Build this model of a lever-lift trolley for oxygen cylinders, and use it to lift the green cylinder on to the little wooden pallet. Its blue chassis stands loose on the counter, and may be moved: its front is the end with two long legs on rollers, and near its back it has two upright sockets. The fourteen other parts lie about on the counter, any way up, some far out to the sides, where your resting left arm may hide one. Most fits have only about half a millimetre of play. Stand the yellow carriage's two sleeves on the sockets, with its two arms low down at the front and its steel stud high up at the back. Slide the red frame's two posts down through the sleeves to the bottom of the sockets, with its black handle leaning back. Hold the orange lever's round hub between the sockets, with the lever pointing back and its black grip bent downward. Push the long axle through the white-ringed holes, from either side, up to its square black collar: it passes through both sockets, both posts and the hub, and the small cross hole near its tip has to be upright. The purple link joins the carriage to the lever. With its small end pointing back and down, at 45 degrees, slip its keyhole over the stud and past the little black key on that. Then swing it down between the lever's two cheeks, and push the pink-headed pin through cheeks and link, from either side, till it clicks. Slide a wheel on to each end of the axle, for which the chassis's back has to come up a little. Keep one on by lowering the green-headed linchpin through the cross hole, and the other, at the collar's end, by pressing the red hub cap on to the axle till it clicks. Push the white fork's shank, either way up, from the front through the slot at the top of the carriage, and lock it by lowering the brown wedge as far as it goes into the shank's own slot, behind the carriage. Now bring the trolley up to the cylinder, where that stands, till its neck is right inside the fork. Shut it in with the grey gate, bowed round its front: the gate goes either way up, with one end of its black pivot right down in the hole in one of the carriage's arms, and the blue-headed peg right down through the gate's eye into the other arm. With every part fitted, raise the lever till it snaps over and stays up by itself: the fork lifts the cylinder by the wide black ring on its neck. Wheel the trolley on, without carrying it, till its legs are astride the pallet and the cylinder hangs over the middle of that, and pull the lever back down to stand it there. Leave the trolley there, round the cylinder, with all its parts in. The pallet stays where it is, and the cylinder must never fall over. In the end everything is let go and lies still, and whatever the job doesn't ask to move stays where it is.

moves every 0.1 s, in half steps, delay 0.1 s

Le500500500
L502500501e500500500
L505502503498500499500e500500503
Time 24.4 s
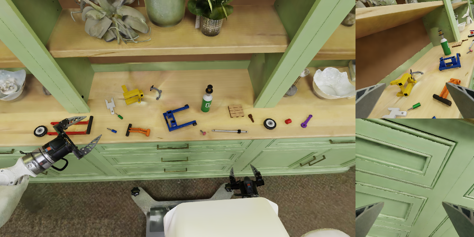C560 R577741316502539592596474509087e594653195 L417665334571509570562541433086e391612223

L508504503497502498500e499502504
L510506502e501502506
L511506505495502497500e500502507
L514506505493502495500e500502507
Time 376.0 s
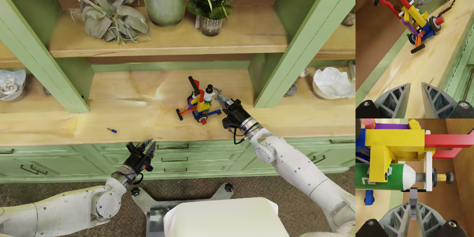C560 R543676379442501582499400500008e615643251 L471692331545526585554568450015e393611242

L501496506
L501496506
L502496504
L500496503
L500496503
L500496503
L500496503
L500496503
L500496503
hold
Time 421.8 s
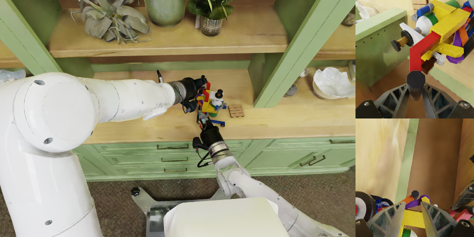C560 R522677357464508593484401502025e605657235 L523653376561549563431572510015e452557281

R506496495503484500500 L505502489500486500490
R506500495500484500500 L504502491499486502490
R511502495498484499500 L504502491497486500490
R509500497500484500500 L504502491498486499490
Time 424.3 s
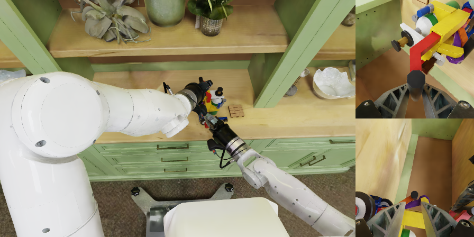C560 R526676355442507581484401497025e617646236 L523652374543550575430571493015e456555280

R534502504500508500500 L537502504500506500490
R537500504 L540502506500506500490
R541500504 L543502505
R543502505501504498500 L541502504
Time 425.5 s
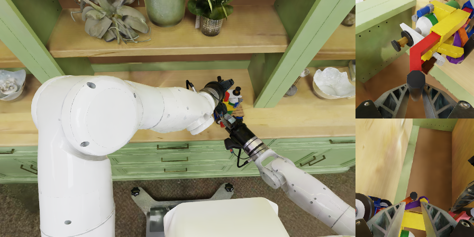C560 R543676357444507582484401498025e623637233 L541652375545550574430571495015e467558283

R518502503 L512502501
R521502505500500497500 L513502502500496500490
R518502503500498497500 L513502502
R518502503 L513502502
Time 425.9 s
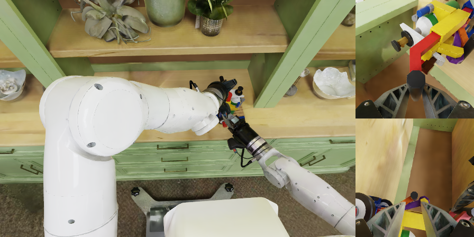C560 R546676357442507581484401497025e624636233 L544652375544550575430571494015e468559283

R517502504 L509502501
R510502502 L504502501
R506502502
R503502502
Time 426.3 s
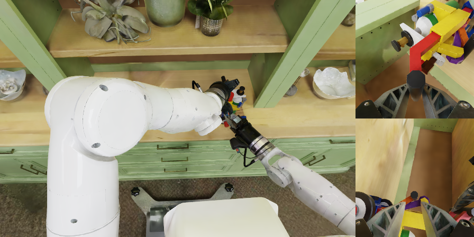C560 R548676357442507581484401497025e625634234 L545652375543550575430571494015e470559283

R503502502
R503502502
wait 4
R509500501500498500500 L507502500
R516502501 L513502502500498500490
R519500504 L516502501
R516500501 L514502500
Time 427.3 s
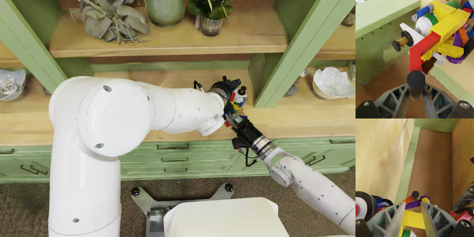C560 R550677357441508581484401497025e625634234 L547652375543550576430571493015e471560284

R512500501 L509502501
R512502501 L510502502
R513500499 L513502502
R510500500 L509502501
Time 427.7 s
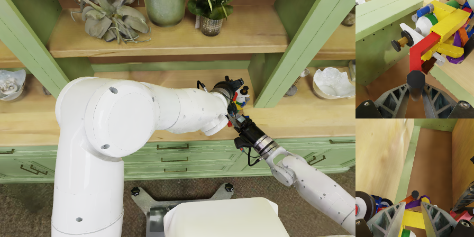C560 R552677358441507581484401497025e626633234 L550652375543550576430571493015e473561284

R507502500 L506502502
R507502500 L506502502
R506500499 L504502501
Le491506506
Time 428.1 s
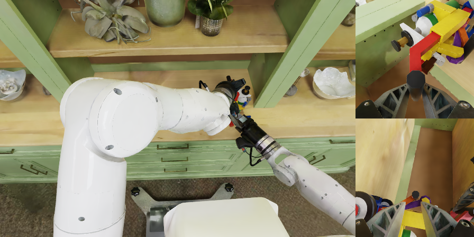C560 R554677358441508581484401497025e626632234 L551652375543549576430571493015e473561284

Le491506506
hold
hold
hold
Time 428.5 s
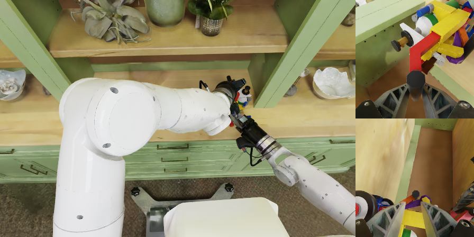C560 R554677358441508581484401497025e625633234 L551652375543549576430571493015e473562284

R487498515500500503500
R478498528
R477498526499500504500
R482500522
R486504520
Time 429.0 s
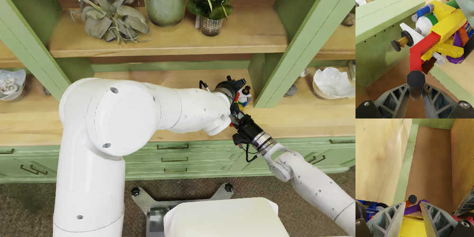C560 R550676362441506581487401498025e623637236 L551652375543549576430571493015e473562284

R489502516
R490502515
R492504509
R492504509
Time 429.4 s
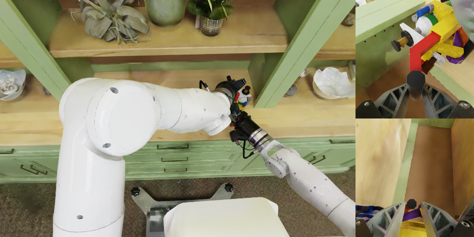C560 R548676365441506581487401497025e621639237 L551652375543549576430571493015e473562284

R492504509
R492504511
R493504510
R497504505498500499475
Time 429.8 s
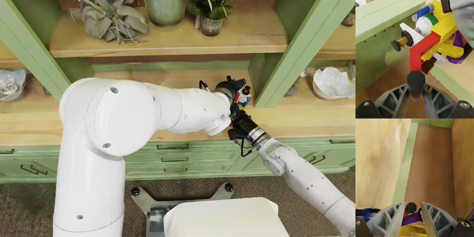C560 R547676367441506581487401497025e620641239 L551652375543549576430571493015e472562284

R497504500498500499475
R497500500500500500487
R497500500500500500487
R497500500500500500487
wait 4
R494502498502500494490
R490506498502500487490
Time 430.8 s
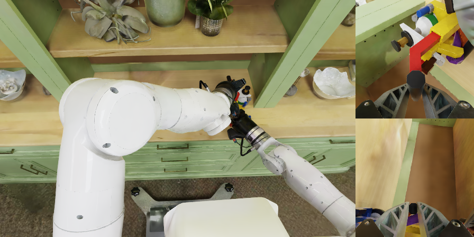C560 R546677367442507581485401498013e620641239 L551652375543549576430571493015e472562284

R487508498501500481490
R485510497502500477490
R483512496502500477490
R485512497502498477490
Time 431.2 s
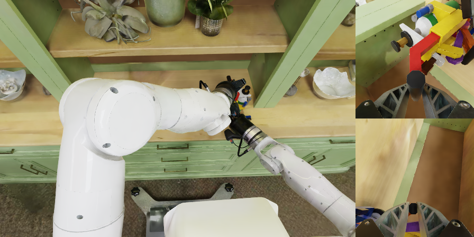C560 R543679367444515581469405496013e620640240 L551652375543549576430571493015e472562285

R485512497502498477490
R485514497503500475490
R485514497503500475490
R487514498502500477490
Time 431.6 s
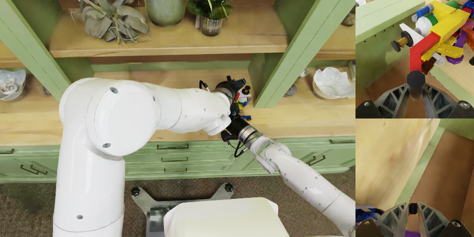C560 R540682367447522582455411495013e621640241 L551652375543549576430571493015e472562285

R487516498503500478490
R487516498503500478490
R488516499502500477490
R490518498503500475490
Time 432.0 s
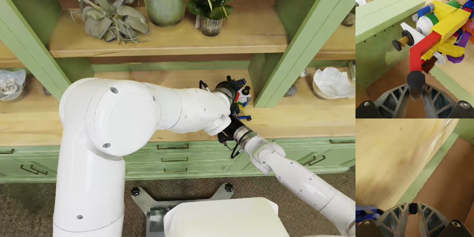C560 R538685367451530582440420493013e620640243 L551652375543549576430571493015e472562285

R490518498503500475490
R491518499502500477490
R491518499502500477490
R493518500502500477490
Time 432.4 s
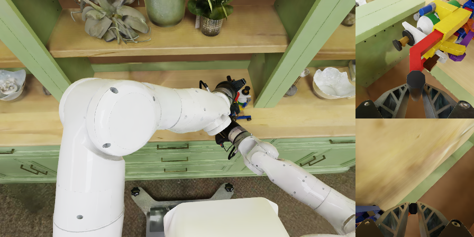C560 R536689366458537583425435492013e618642246 L551652375543549576430571493015e472562285

R493520500502500477490
R494520498503500475490
R494520498503500475490
R496520499502500477490
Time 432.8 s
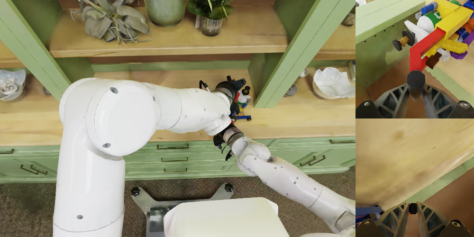C560 R535693366466542584414449491013e616643249 L551652375543549576430571493015e472562285

R497512500501500488490
R497510500501500488490
R498514499501500484490
R498514499500498486490
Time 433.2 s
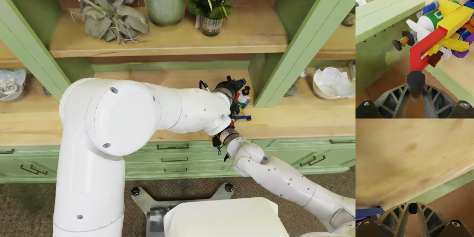C560 R534695366471545584409459490013e614645251 L551652375543549576430571493015e472562285

R500514500502498487490
R500514500501500484490
R500512500501500488490
R500508500501500491490
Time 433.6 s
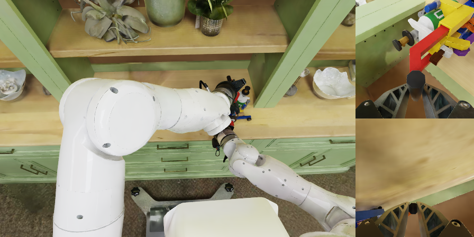C560 R534697366475547585406468490013e613646252 L551652375543549576430571493015e472562285

R500506500
hold
hold
hold
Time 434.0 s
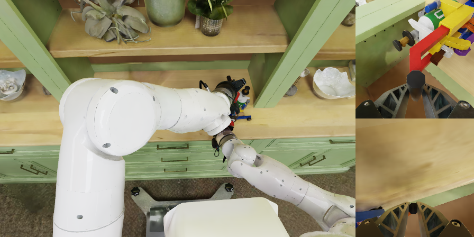C560 R534698366476547585405471490013e612646253 L551652375543549576430571493015e472562285

R500502500500500500514 L500502500500500500514
R500502500500500500513 L500502500500500500513
R500502500500500500510 L499500502500500500510
L499484512
L498482513
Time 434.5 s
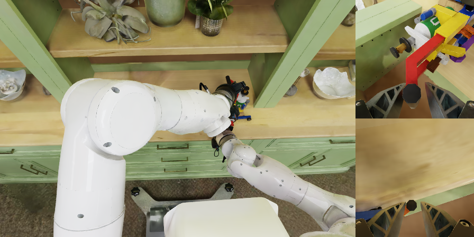C560 R534698366476547585405471489025e612646253 L551655374543552574430570492026e472562285

L498482513
L498482513
R506492485 L491472499
R509486472 L485466490
R506488477 L490466493
R505490482 L492468497507498497500
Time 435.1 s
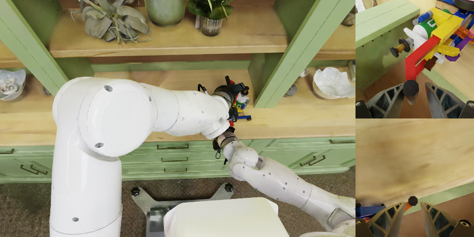C560 R535697363476547585405471489025e614645251 L549654371543552574429570491026e471560284

R507488480 L493468495
R507490480 L493468495
R503492485 L494468498
R504492488 L494470501
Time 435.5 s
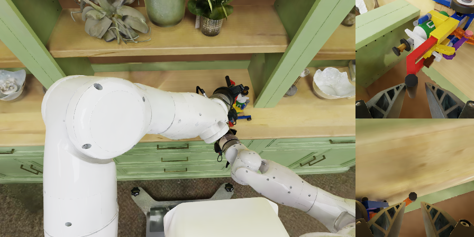C560 R536695359476547585405471489025e616643249 L547652368542552575429570491026e469557282

R504492488 L496472502
R505494486 L496472502
R505494486 L496470502
R503496492 L498472506
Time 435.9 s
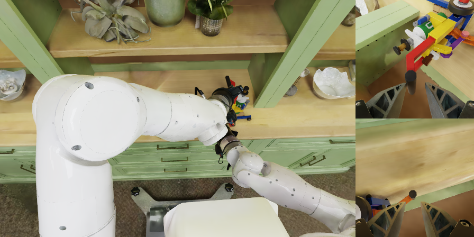C560 R537693357476547585405471489025e617642248 L546650365542552575429570491026e468556281

R502498497 L500476510
L502478511
L502478511
L502478511
L502478511
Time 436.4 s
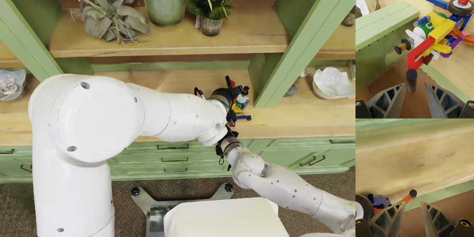C560 R537693357476547585405471489025e618641248 L546649366542551575430571492026e467555280

L501486508
L500490507
L499494504
L500496503
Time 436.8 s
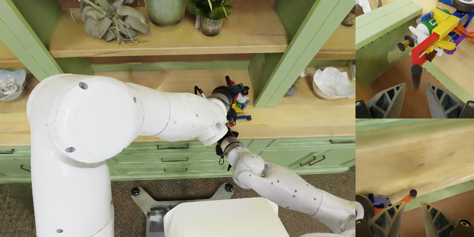C560 R537693357476547585405471490025e618641248 L546648366542550576430571492026e467555280

L500496503
L500496503
L500496503
L500496503
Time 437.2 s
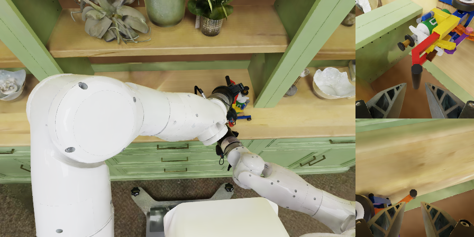C560 R537693357476547585405471490025e618641248 L546648366542550576430571492026e467555280

L500496503
hold
hold
hold
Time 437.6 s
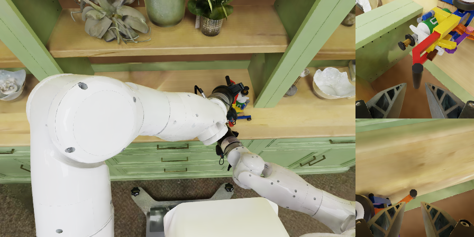C560 R537693357476547585405471490025e618641248 L546647367542550576430571493026e467555280

hold
hold
hold
hold
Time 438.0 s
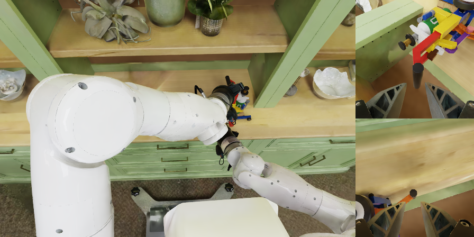C560 R537693357476547585405471490025e618641248 L546647367542549576430571493026e467555280

done
